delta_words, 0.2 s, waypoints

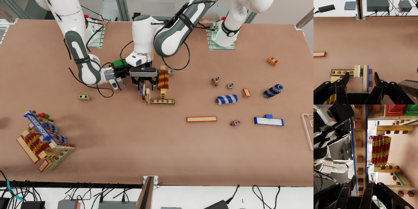R -75 760 489, 97 0 23, 0 100 0, 32. L -60 749 345, -1 87 -49, -100 1 3, 72. Camera 935, 0 95 32, 100 0 0

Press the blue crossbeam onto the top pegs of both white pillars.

R tipaway 0 close 31 L left 6 down 5 near 11 tipnear 1 open 1
